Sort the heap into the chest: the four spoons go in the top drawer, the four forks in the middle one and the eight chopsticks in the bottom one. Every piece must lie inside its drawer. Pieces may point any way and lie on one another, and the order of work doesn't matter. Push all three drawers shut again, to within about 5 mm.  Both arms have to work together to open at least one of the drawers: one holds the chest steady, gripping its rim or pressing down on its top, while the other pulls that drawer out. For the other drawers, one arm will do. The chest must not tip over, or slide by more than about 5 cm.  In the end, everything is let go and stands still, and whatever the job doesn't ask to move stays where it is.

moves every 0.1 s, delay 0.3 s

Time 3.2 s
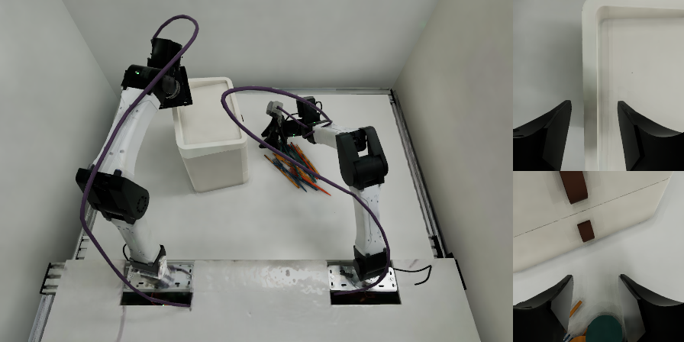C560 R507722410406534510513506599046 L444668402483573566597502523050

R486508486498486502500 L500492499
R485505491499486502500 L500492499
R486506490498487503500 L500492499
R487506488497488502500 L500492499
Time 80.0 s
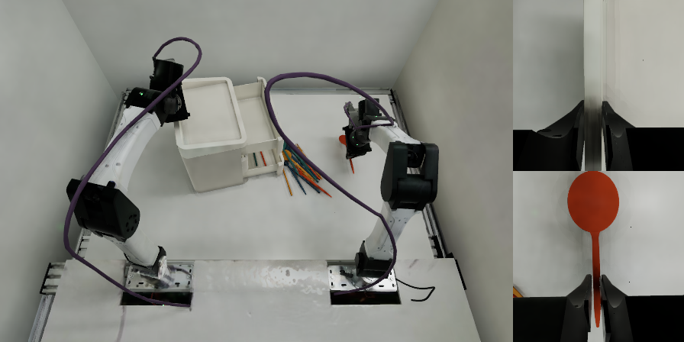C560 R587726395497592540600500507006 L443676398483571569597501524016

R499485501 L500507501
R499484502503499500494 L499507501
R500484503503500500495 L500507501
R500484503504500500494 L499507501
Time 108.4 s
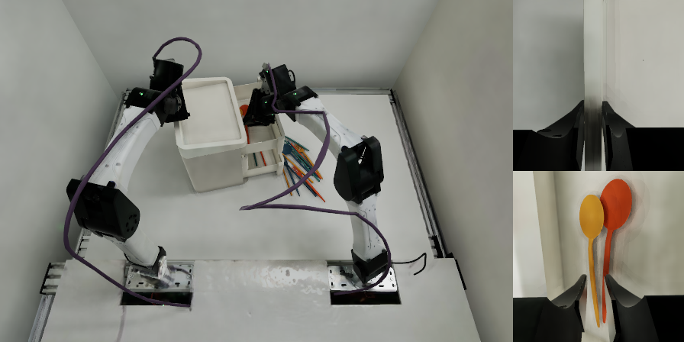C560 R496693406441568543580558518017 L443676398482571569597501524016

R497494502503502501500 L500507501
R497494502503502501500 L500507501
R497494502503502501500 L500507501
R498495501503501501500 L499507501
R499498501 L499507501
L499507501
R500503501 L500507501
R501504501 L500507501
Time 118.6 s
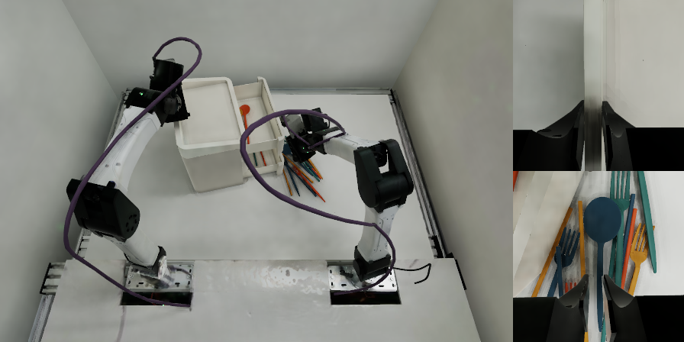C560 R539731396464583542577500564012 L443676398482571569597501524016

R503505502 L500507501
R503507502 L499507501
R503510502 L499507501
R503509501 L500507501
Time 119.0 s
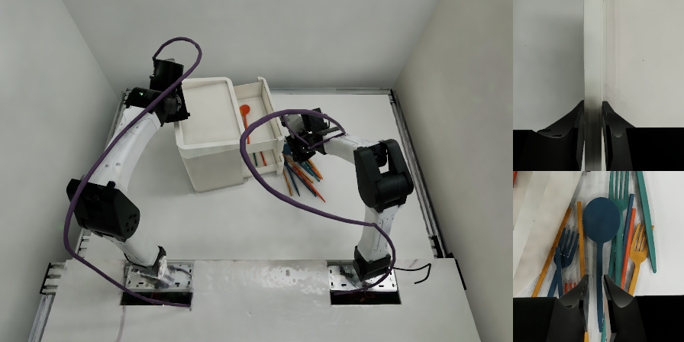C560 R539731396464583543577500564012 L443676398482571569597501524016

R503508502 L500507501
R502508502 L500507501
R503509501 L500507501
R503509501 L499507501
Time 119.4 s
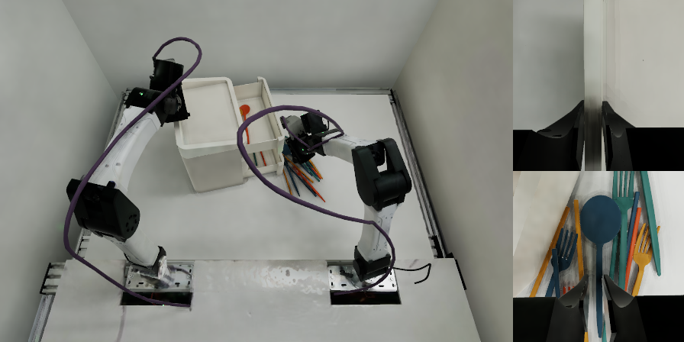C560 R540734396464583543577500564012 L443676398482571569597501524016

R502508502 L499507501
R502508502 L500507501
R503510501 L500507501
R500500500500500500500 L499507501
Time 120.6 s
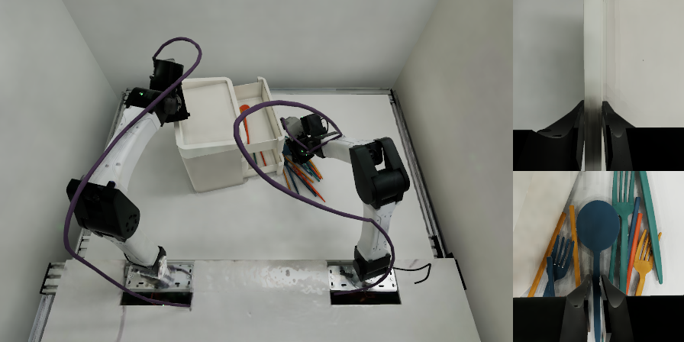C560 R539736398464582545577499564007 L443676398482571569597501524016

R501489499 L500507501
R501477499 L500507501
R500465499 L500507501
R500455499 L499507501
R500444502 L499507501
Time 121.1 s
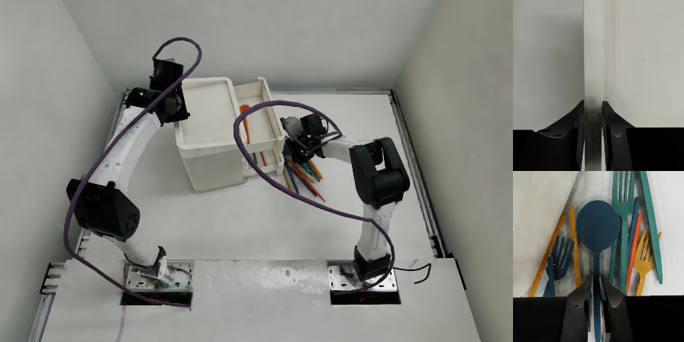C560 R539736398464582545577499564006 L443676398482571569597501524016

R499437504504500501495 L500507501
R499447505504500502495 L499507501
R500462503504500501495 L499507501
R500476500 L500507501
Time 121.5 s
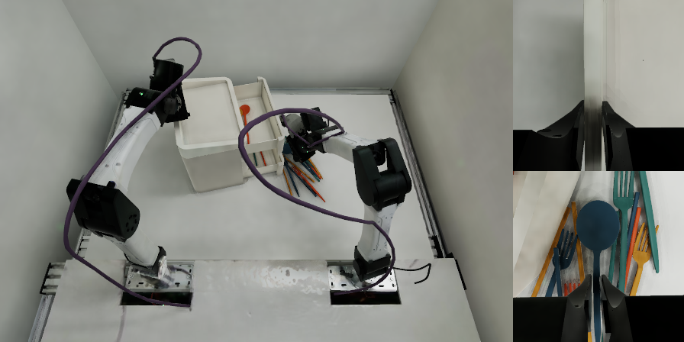C560 R539730397465584541577501564006 L443676398482571569597501524016

R501482500 L500507501
R500481502503500501495 L500507501
R500480503503500501495 L499507501
R499480504504500501495 L499507501
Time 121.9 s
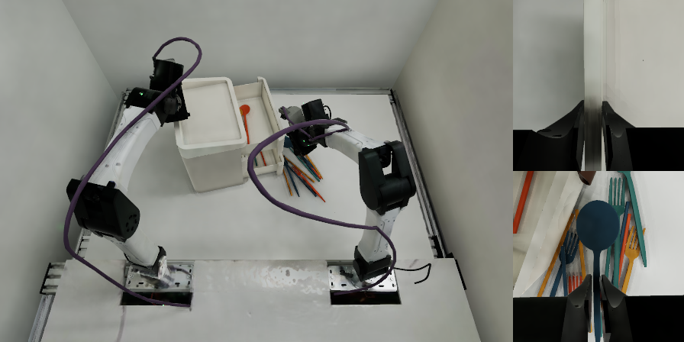C560 R539724397465584542577501564006 L443676398482571569597501524016

R499480504504500501495 L500507501
R499479505505500502495 L500507501
R499479505505500502495 L499507501
R499479505505500502495 L500507501
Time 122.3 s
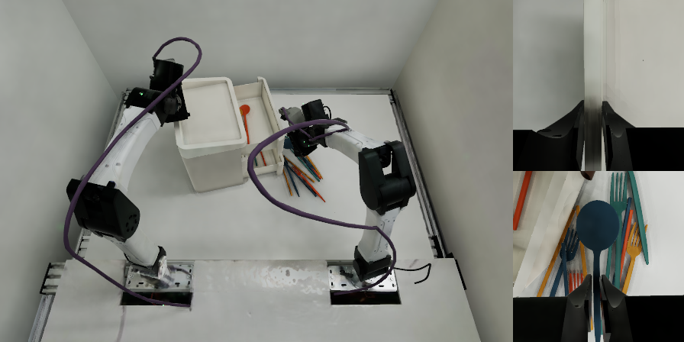C560 R539724396465584541577501564006 L443676398482571569597501524016

R499479505505500502495 L500507501
R499479505505500502495 L500507501
R499481505504500502495 L499507501
R499484505503500501495 L500507501
R499491503 L500507501
R499496502 L499507501
R500498501 L499507501
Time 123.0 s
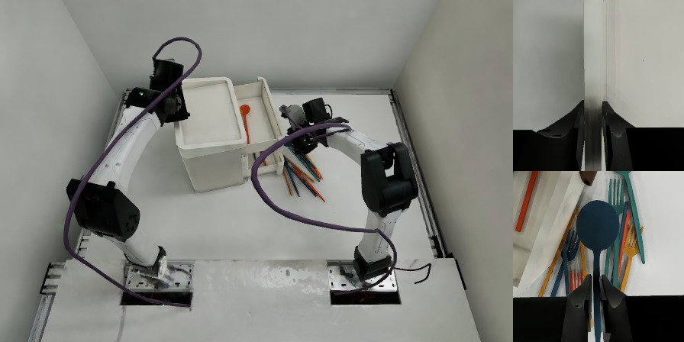C560 R539721397464583543577500564006 L443676398482571569597501524016

R500498501 L500507501
R500498502 L500507501
R500498502 L500507501
R500498502 L499507501
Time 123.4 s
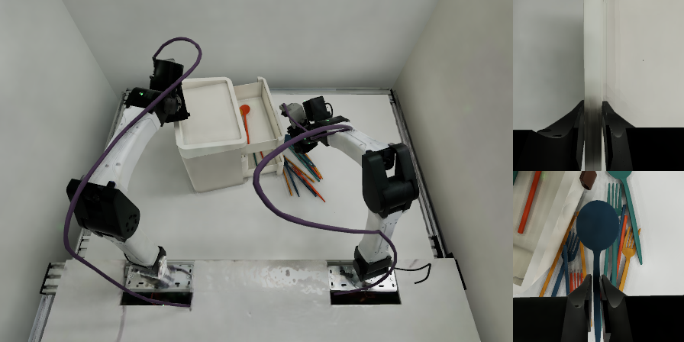C560 R539719397464582544577500564006 L443676398482571569597501524016

R500498502 L499507501
R500498502 L500507501
R500498502 L500507501
R495480510499505506495 L500507501
R489462518498510512495 L500507501
R484447524496514517495 L500507501
R482446524493516520495 L499507501
R483455519489516521495 L499507501
R483466516485516521495 L500507501
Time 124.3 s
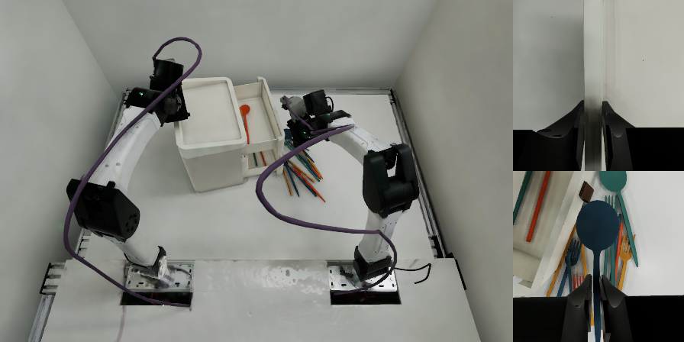C560 R537711401462580547580503560006 L443676398482571569597501524016

R482473514483516521495 L499507501
R482472515482516521495 L499507501
R477469515484516521495 L500507501
R474467515484516521495 L500507501
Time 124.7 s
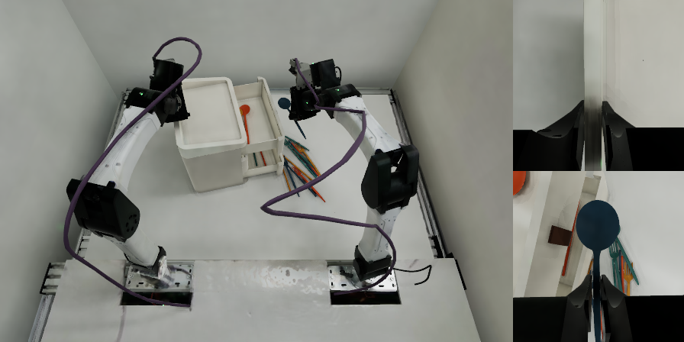C560 R532688411454570555586519547006 L443676398482571569597501524016

R465481507485513517495 L499507501
R459496500486510513495 L499507501
R455512493486506508495 L500507501
R451523490488504504495 L500507501
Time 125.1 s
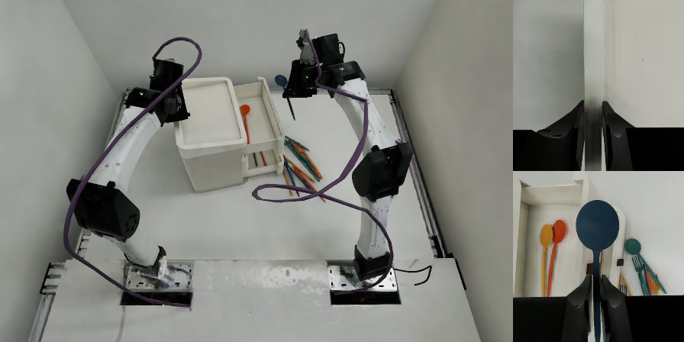C560 R527670419449562560586540532006 L443676398482571569597501524016

R453526493491503501495 L499507501
R460528495493503499495 L500507501
R464535498496503498495 L500507501
R467543500497503498495 L499507501
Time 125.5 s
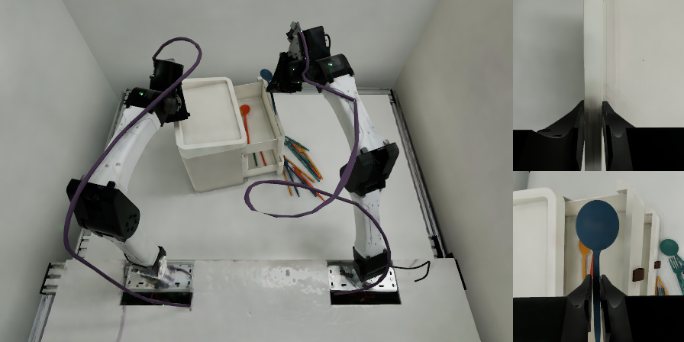C560 R513666416445561557582551525006 L443676398482571569597501524016

R475544503498503498495 L500507501
R480537503500503499495 L500507501
R483521506505503501495 L500507501
R485516507506503502495 L500507501
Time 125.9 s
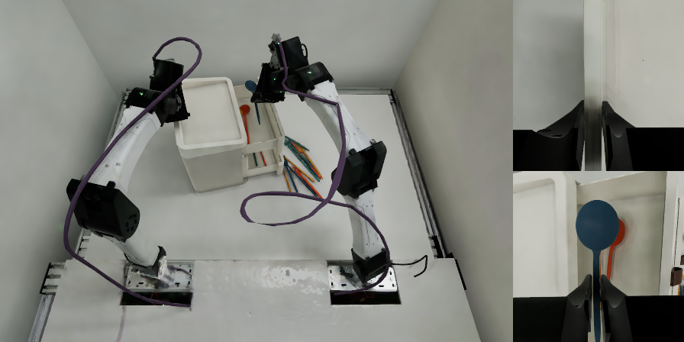C560 R502676412446566552583551521006 L443676398482571569597501524016

R487509506507502502495 L500507501
R489504505507501503495 L500507501
R491502505507501503495 L500507501
R494502505506501502495 L499507501
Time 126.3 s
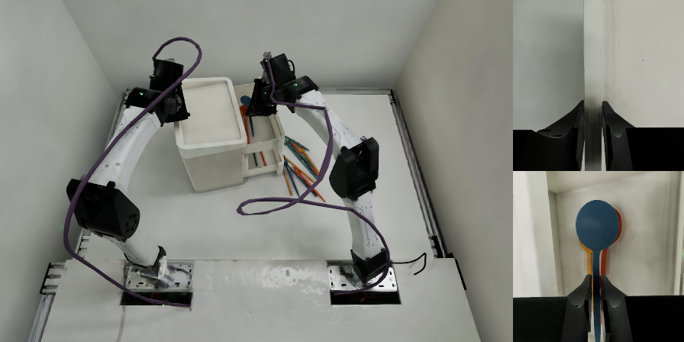C560 R498688411449569551585550518006 L443676398482571569597501524016

R494502504505501502495 L500507501
R493503503505501501495 L500507501
R494505502504500501495 L500507501
R494505501504500501495 L499507501
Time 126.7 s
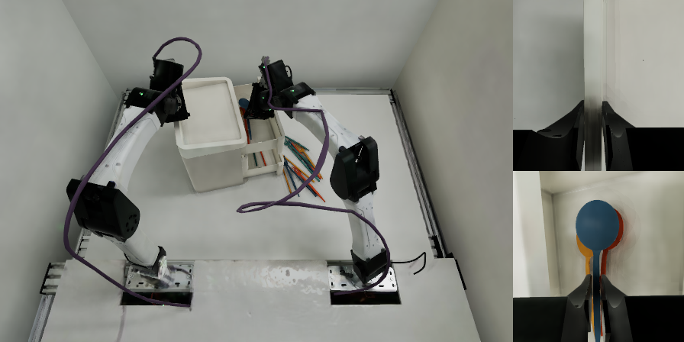C560 R496691412448567553584551518006 L443676398482571569597501524016

R495502501504500501495 L499507501
R496499501504500501514 L500507501
R496496501504500501511 L499507501
R496495501504500501509 L499507501
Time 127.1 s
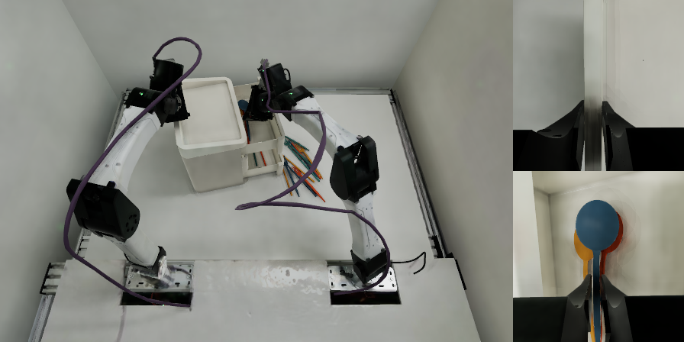C560 R496693412448567553584551518006 L443676398482571569597501524016

R496496500503500501500 L499507501
R496497500503500500500 L499507501
R496497500 L500507501
R497497500 L500507501
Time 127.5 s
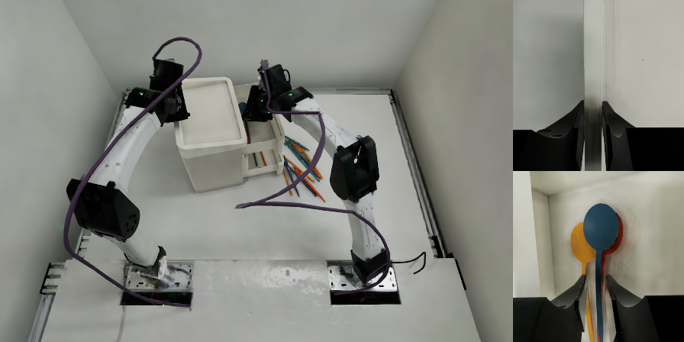C560 R495694412448566553584551519017 L443676398482571569597501524016

R497497500 L499507501
R497497500 L499507501
R497497500 L500507501
R497497500 L500507501
R498497500 L499507501
R499498500 L500507501
L500507501
L500507501
L499507501
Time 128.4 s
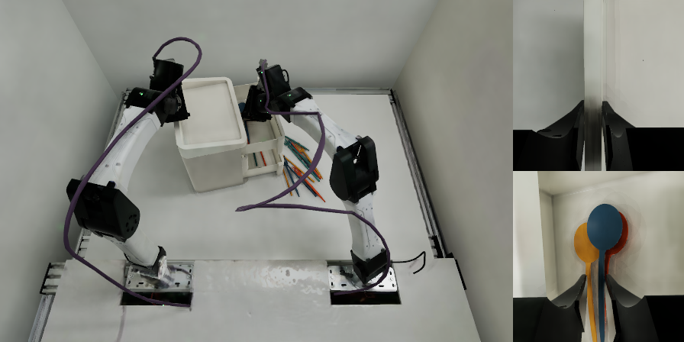C560 R494693412448566554584551520017 L443676398482571569597501524016

L499507501
L500507501
L500507501
L500507501
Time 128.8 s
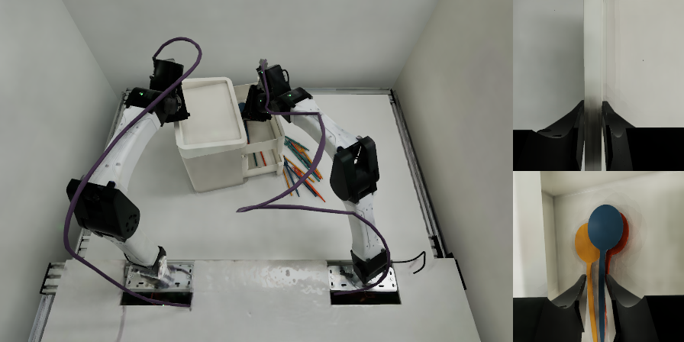C560 R494693412448565555584551520017 L443676398482571569597501524016

L500507501
L500507501
L500507501
L499507501
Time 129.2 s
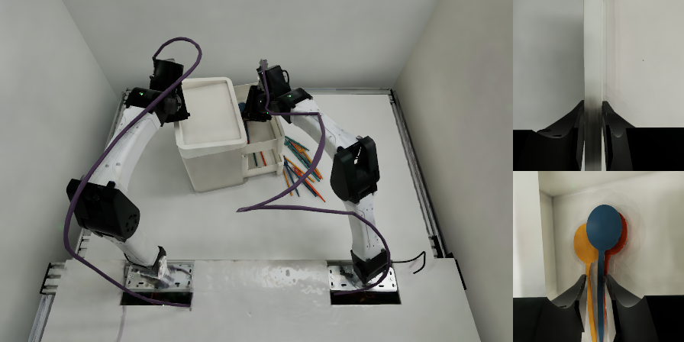C560 R495693412448565555584551520017 L443676398482571569597501524016

L500507501
R503484501 L500507501
R506468502 L499507501
R515451504 L500507501
R524445508 L500507501
R536468508496500498500 L500507501
R546498509492500495500 L500507501
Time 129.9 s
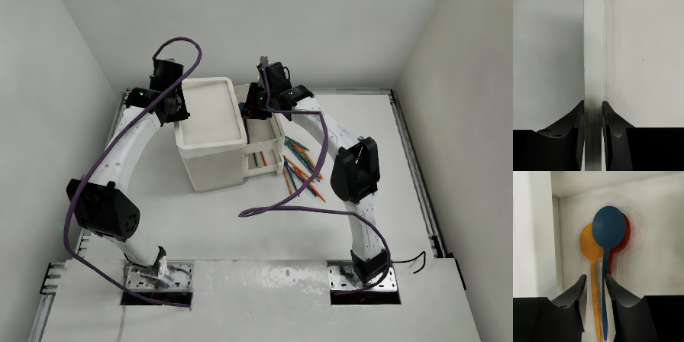C560 R495686412447564556583551521017 L443676398482571569597501524016

R545523508488499493500 L500507501
R543535506487496493500 L499507501
R541530507490494494500 L499507501
R541525507493493496500 L499507501
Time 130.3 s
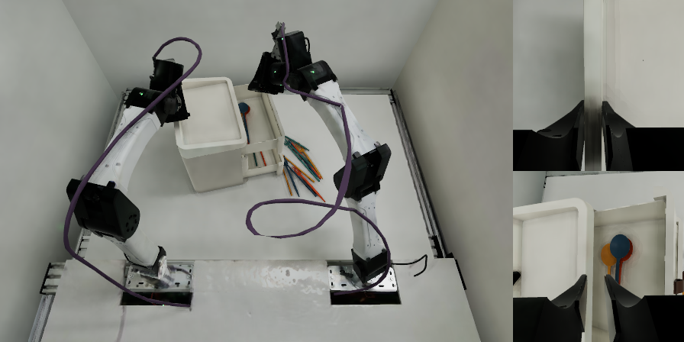C560 R504664416447556563582553522017 L443676398482571569597501524016

R540531506495489493500 L499507501
R538538503495484490500 L500507501
R530541498495483489500 L500507501
R523548495495479486504 L499507501
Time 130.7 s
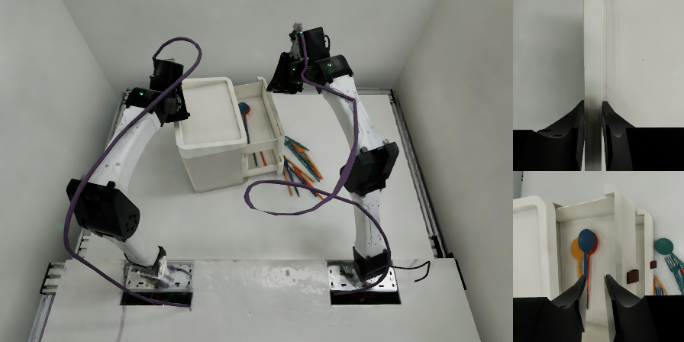C560 R518667419450562560584550519017 L443676398482571569597501524016

R519557494495477484500 L499507501
R518567493494475482500 L500507501
R519573492493474481500 L500507501
R520573492493474480500 L500507501
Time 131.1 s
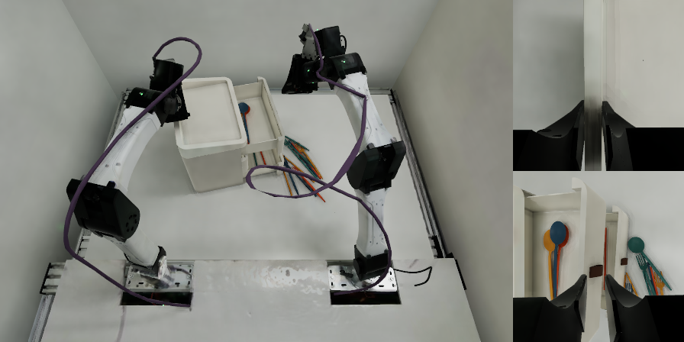C560 R528672420450566556586540530018 L443676398482571569597501524016

R522571492494474480500 L500507501
R522570492495474480500 L500507501
R523569491495474480500 L500507501
R525569492495475480500 L499507501
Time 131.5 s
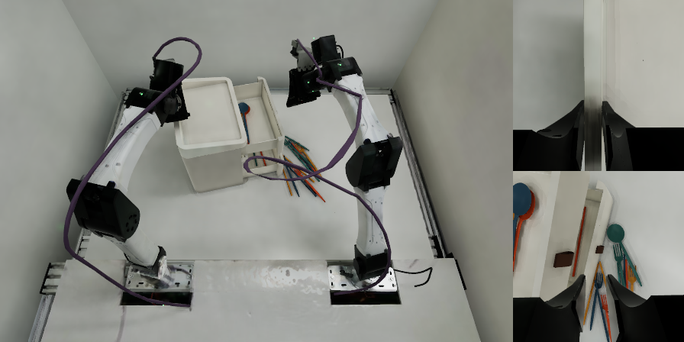C560 R533685418452575545584525548020 L443676398482571569597501524016

R527569493495476479500 L499507501
R525569493495479481500 L500507501
R522565495495482484500 L500507501
R518559497495486488500 L499507501
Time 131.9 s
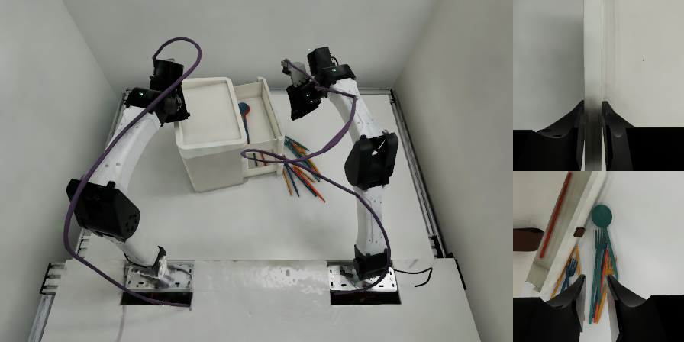C560 R537698416457583535574511567020 L443676398482571569597501524016

R513547500496489491500 L499507501
R510542501497493495500 L500507501
R508540500496496497500 L500507501
R506539498495497498500 L500507501
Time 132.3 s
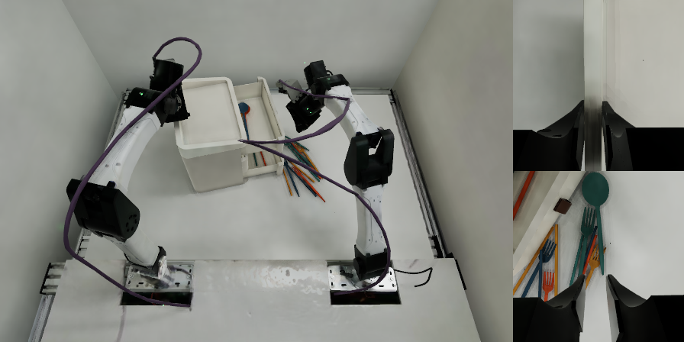C560 R542711413464589527563502578020 L443676398482571569597501524016

R506533499495498498500 L499507501
R505529500496499499500 L500507501
R505531499495499499500 L499507501
R505533496494499499500 L499507501
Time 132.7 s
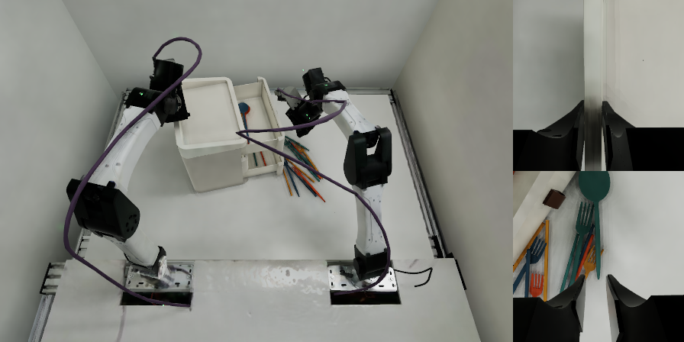C560 R543717413466590526560499580020 L443676398482571569597501524016

R505532496494499499500 L500507501
R505530496494499499500 L500507501
R505527496494499499500 L500507501
R505524496494499499500 L499507501
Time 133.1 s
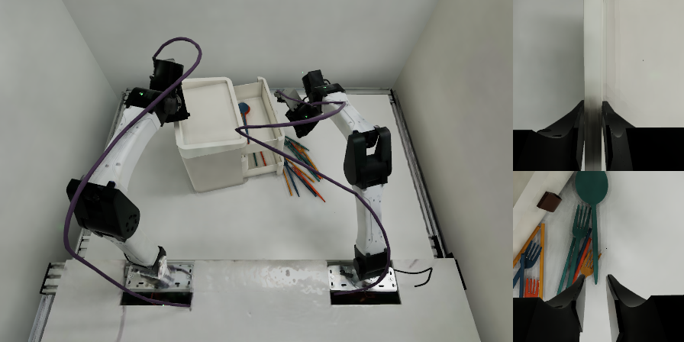C560 R543719414466590528560498580020 L443676398482571569597501524016

R505524495493499499500 L500507501
R506524494493499499500 L499507501
R506524494493500499500 L500507501
R506524494493500499500 L500507501
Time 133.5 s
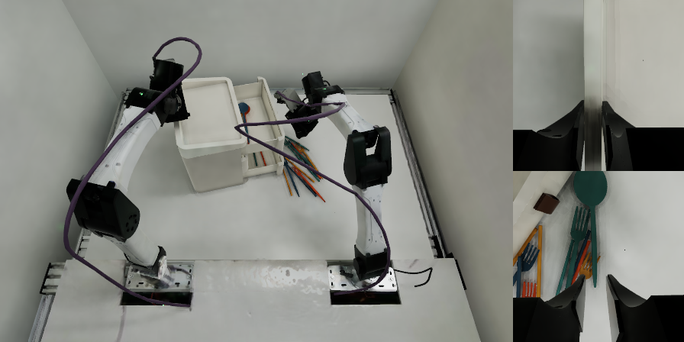C560 R543720415465589528559498580020 L443676398482571569597501524016

R506524494493500499500 L500507501
R506524494493500499500 L500507501
R506523494493500499500 L500507501
R506523493492500499500 L500507501
R506523493492500499500 L500507501
